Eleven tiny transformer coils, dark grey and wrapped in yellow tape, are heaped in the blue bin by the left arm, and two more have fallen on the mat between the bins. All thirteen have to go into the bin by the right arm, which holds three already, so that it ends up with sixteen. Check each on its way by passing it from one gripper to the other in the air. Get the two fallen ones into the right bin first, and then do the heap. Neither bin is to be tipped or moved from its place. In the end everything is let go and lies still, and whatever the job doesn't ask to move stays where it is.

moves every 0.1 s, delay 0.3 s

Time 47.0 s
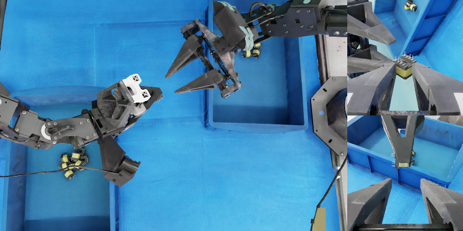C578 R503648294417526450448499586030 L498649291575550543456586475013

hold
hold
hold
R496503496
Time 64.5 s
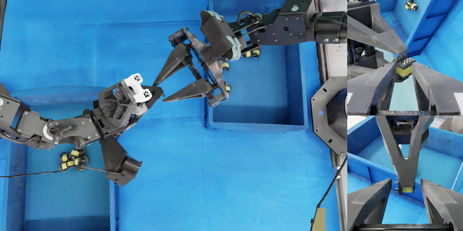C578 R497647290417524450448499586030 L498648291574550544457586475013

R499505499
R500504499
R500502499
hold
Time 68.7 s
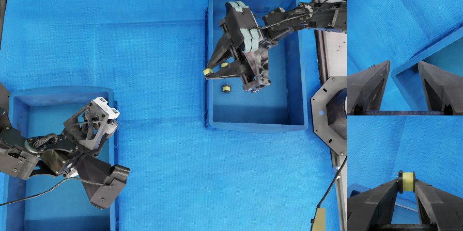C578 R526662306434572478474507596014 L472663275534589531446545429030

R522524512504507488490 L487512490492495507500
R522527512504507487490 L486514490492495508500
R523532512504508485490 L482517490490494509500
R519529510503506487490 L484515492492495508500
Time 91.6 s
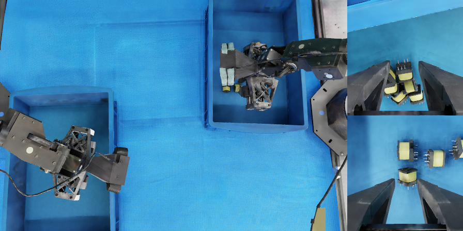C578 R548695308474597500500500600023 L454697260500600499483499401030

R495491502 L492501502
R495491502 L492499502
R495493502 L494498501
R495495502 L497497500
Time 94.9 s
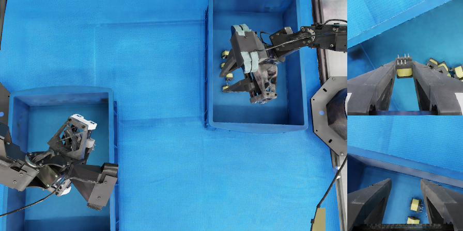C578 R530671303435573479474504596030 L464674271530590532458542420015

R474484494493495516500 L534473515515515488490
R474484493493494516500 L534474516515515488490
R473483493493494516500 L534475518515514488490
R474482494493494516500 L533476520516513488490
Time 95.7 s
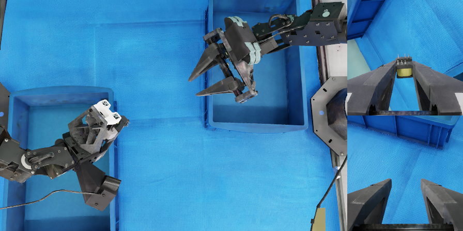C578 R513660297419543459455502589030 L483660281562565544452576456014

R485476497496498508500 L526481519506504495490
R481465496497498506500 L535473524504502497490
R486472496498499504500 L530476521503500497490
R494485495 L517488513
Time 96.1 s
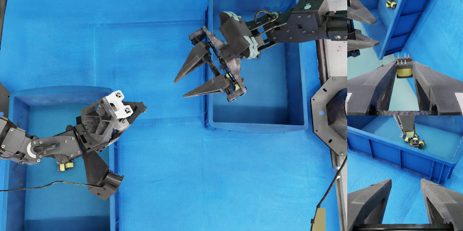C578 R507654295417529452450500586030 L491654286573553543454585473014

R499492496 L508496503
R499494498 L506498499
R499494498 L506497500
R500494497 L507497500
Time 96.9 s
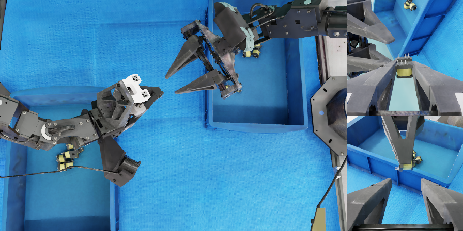C578 R503647294417525451449499586030 L498649291574550544456586475014

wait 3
R495501497500498499500
R491502494499497499500
R489505492499496499500
R493508494499497498500
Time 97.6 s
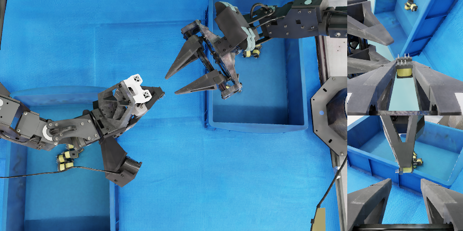C578 R503646294417525450449499586030 L498649291574550544456586475014

R494507495
R493507497
R493508495
R492508496
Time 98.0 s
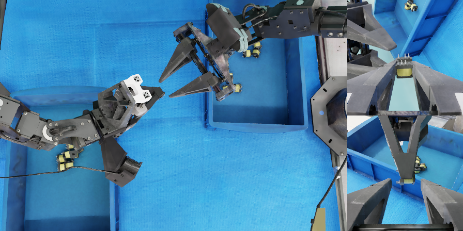C578 R500646292419524447446500584030 L498649291574550544456586475014

R492508497
R494507497
R496506499
R498506500
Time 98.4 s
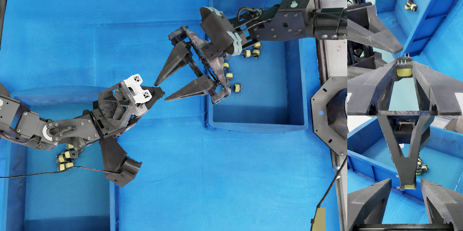C578 R498647290419524447445501584030 L498649291574550544456586475014

R499506501
R499505501
R499505501
R499505501
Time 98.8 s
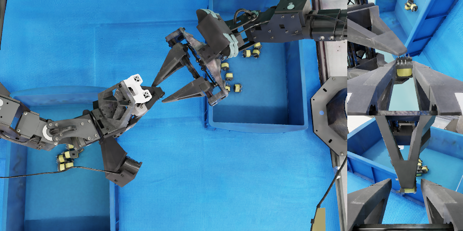C578 R497647290419524447445501584030 L498649291574550544456586475014

R500503500
hold
R500501500500499500469
R500500500500499500469
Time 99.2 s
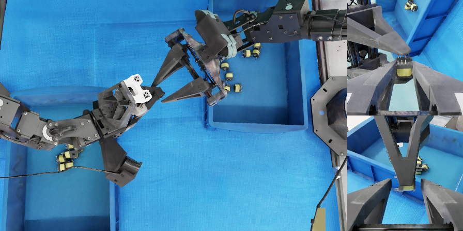C578 R497648290419525447446501584030 L498649291574550544456586475014

R500500500500499500483
R500500500500500500486
R500500500500500500486
R500500500500500500486
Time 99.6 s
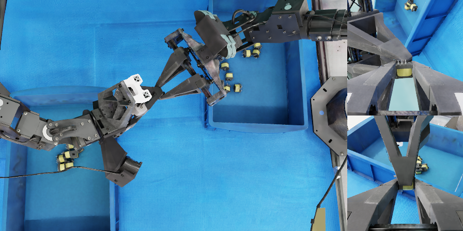C578 R497649290419525447445501584014 L498649291574550544456586475014

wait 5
L500499500499500500517
L500499500500500500517
L500500501500500500513
hold
hold
hold
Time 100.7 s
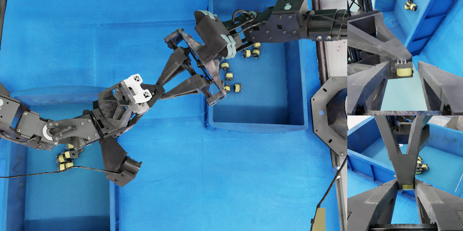C578 R497649290419525447445501584014 L498649291574550544456586475029

hold
L487501495498501504500
L475503489496502508500
R513499508501503494490 L468507486494502512500
R525498516503506488490 L467513484493503514500
R525497517504507489490 L476512489494502510500
R527505521505508489490 L477513491494501510500
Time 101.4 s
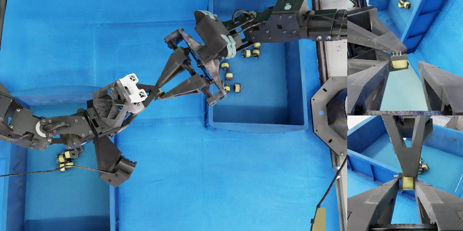C578 R498648290420529447446503584014 L492649288570559540448580472029

R531514522505508486490 L475516490494502512500
R527514520504507488490 L477515491495502511500
R528517521504508487490 L477515490495502511500
R531521521504509485490 L475517489494503512500
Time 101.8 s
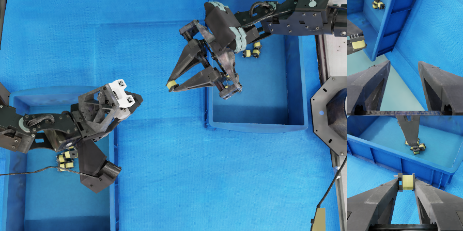C578 R506649295421541454452505588014 L485652286563569536439572468029

R527519519504508488490 L478516490495503510500
R527520520505508487490 L477517491495502511500
R530524521505509485490 L475520490495503513500
R526521518504508488490 L479517491495502511500
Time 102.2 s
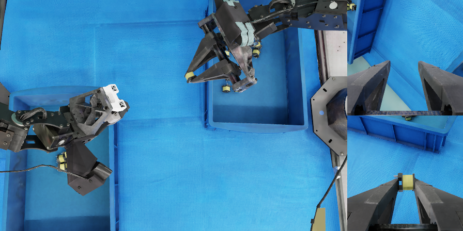C578 R515654302425555463460507592014 L479657283555578529430562466029

R526523519504508487490 L478517492494502511500
R528527519504508485490 L475519492494502512500
R525524517504507487490 L478517494495502511500
R526526518505508487490 L478518494495501512500
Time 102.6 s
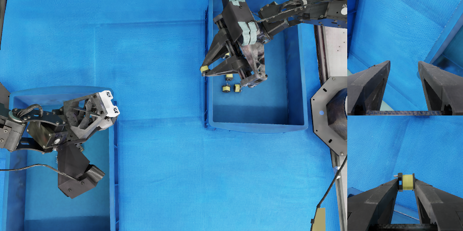C578 R523660307431567472469508595014 L473661280546586523422551465029

R528528519505509485490 L476520494494501513500
R524525517504508488490 L479518495495501511500
R525526517505507487490 L478520495495501512500
R527531518505508485490 L475523493495502514500
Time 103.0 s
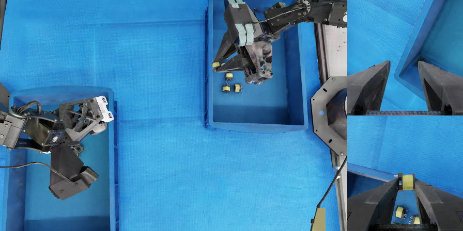C578 R530668312442579481479508597014 L466666278535592516415538464029

R523528515504508487490 L478521495496501512500
R523531515504508487490 L478522495495502513500
R525535515504508485490 L475525494495502515500
R522531513504506487490 L478522495495501513500
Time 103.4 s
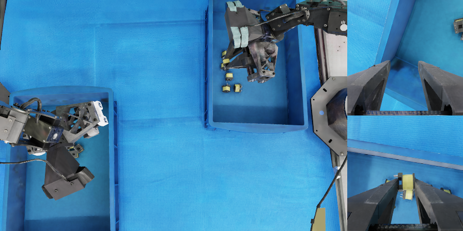C578 R537676317452587490487505599014 L460670276524596510410526464029

R519533510503505488490 L478522495495501512500
R516535508503505490490 L479522495496501512500
R515535507503505491490 L479521495496501512500
R511527503502503493490 L482517497497501510500
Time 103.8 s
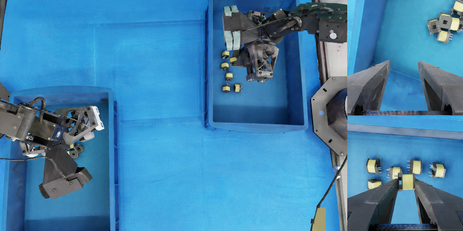C578 R543685322465593497496502600014 L455676274513599504407513465029

R508521501501501496490 L484518498498501507500
R507516500 L484519497499501505500
R506513500 L485519497499500504500
R506512499 L486517496499501504500
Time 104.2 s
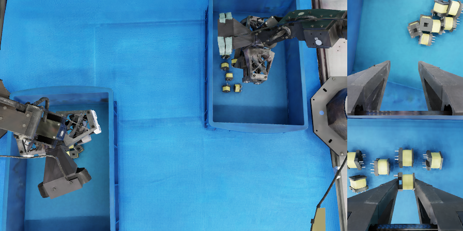C578 R546693324472596500501500600014 L451680273504600500406504466029

R506511499 L487515496499501504500
R505510499 L488514496500501503500
R506510499 L487514496500501503500
R506510499 L487514496500501503500
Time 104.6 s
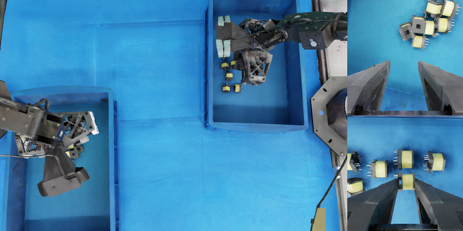C578 R546696324472596501501500600014 L448684273503600500406503466029

R506509499 L489513497500500503500
R506508498 L490510498500500504500
R506507499 L490508498500500504500
R506506499 L491507498500501503500
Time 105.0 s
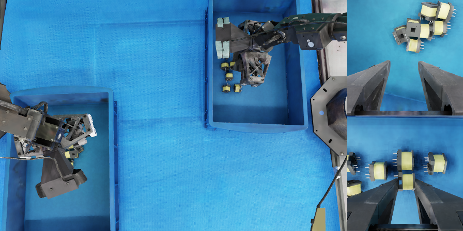C578 R546698324471596501501500600014 L447687272503600500406503466029

R506505498 L491507498
R506505498 L491507498500500503500
R505504499 L492506497500500503500
R503502500 L494505498
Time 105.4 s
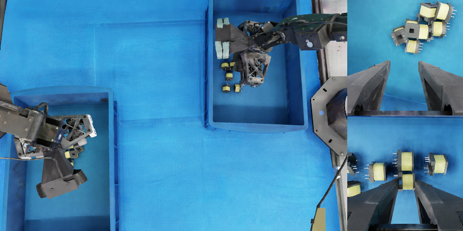C578 R546698324472596501501500600014 L447687272503600500406502466029

L495504499
L497502500
R502501500
R502501500
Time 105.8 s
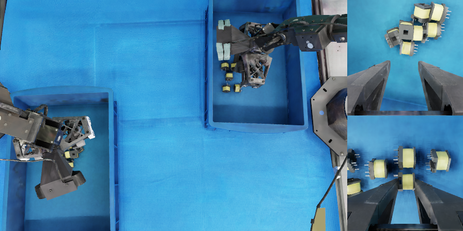C578 R547699323472596501501500600014 L445688272500600500406500467029

R502501499
hold
R501500500500500500514 L500503500
R500500500500500500510 L500506501499499500500
R500500500500500500507 L500508501
L500505502
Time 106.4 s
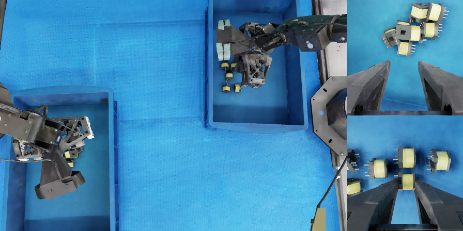C578 R547699323472596501501500600020 L445689272500600500406500466029

L500505502
L501507502
L501508502
L501506502
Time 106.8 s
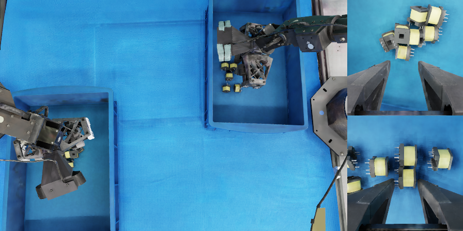C578 R547699323473596501500500600024 L444691271500600499406500466029

R499497501 L501506502
R499495501 L500507503
R499493501 L500508503
R498493501 L501506503
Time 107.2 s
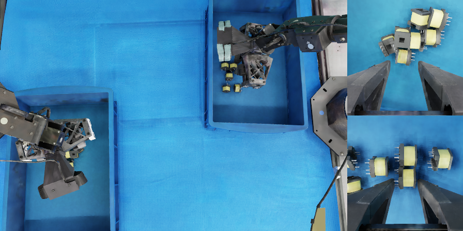C578 R547699323473596500500500600024 L445693271500600499406500466029

R497490502 L500506503
R496489502 L501507502
R496488503 L500508502
R496490503 L501506503
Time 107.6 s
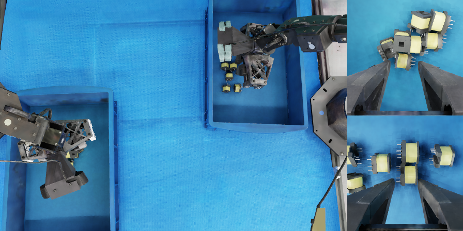C578 R548698323474597500500500600024 L444696271500600499406500465029

R495492503 L501503503
R495494503 L500501503
R495494503 L500500502
R495494503 L500500502
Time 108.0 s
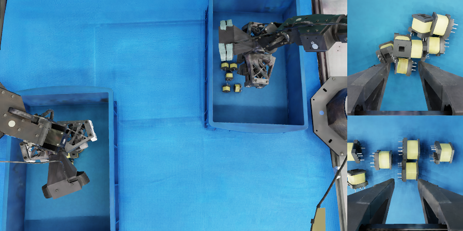C578 R548697322474597500500500600024 L445698271500600499406500465029

R495495503 L500500502
R498498501
R499499501
hold
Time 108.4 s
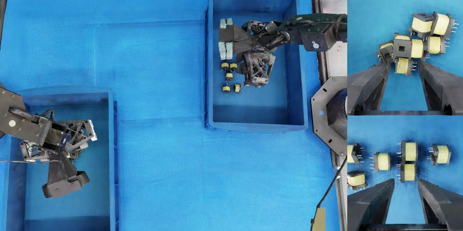C578 R547696323473596500500500600024 L444698272500600499406500466029

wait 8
L501499500500499500470
L501499500500499500470
L501500500500499500485
L500500500500500500485
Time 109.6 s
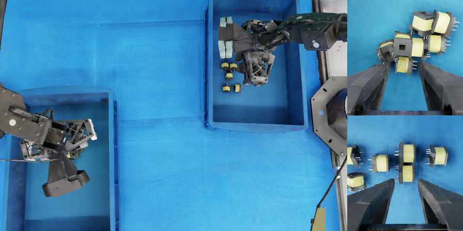C578 R547696323473596501501500600024 L444698272500600499406499465016

L500500500500500500485
R494483497499497506507 L504486501501499497490
R489467493497494511507 L507471502503499495490
R482462489495492516500 L516462504506498488490
R479465485494492519500 L524459504508498483490
R475468482494492520500 L531462505509499480490
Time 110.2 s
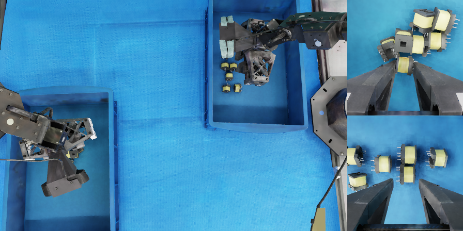C578 R545689322465593497495501600030 L445693273503600502407504463016

R473469482493493520500 L535464507509499479490
R472472480492492520500 L539466508510499478490
R471473480492492520500 L542468508510499478490
R470473480492492520500 L544469508510499478490
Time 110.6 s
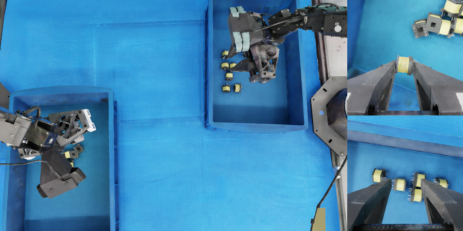C578 R537679317447584488483503599030 L453682276521597512411524461016

R469473479492491520500 L545470508510499478490
R469475479492492519500 L544472507510500478490
R470478478492491518500 L543475507510500480490
R478484482494493513500 L532483503507501486490
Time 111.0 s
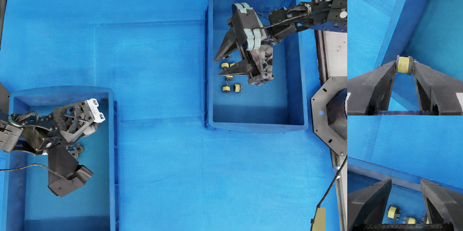C578 R527669311430567476471504596030 L466672282544586525423550461016

R478485481494493513500 L532483503507501486490
R475482480493492515500 L536480505508500483490
R480485482494493512500 L530483503506500486490
R478483481494492513500 L532481504507500486490
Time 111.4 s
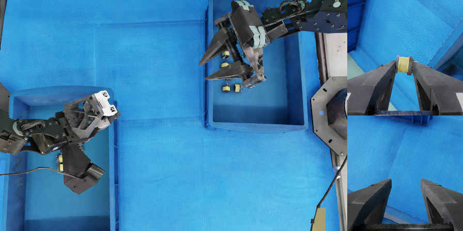C578 R518661305420549465461502592030 L478664286561571535437570466016

R474479479494491516500 L538477507508499483490
R469471474494491515500 L543466511507499486490
R467464473494493511500 L544456513505499491490
R478474479496496506500 L530467509502499495490
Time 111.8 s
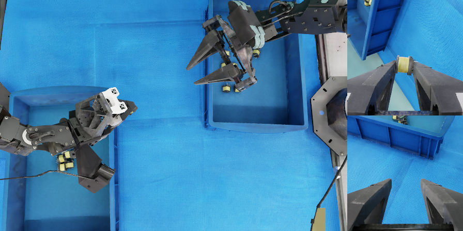C578 R511656301417535457453499589030 L487659287570558541449581471016

R489487487497498502500 L516483504501499497490
R497498494 L507494498
R498498497 L505495496
R499499497 L505495497
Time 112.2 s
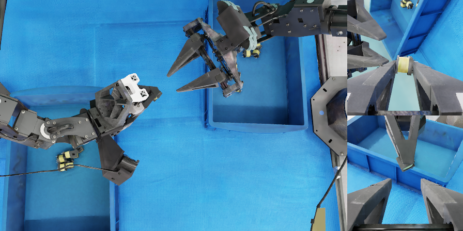C578 R504647295417526451449498586030 L497650292573552544455586474016

R499499496 L505495496
R499499496 L504498497
R499500496 L502498498
R500500498 L501499498
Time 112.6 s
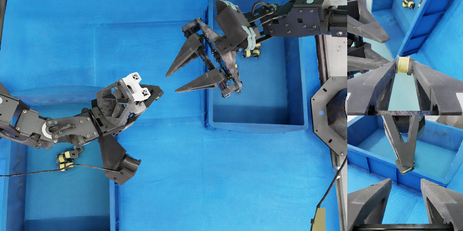C578 R503647295417526451449498586030 L498649291574551544456586474016

hold
hold
hold
hold
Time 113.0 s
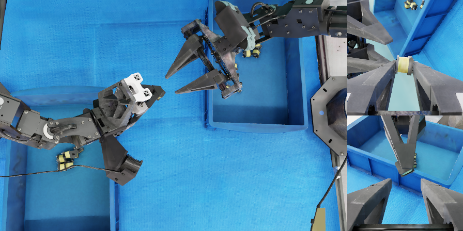C578 R503647294417525451449499586030 L498649291574551544456586475015

hold
R495502497
R491504493
R489504492
R493502495
R494502497
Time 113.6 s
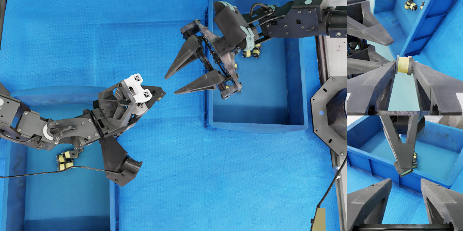C578 R502647293417525450449500586030 L498649291574551544456586475015

R493501497
R492501496
R492501495
R492501496
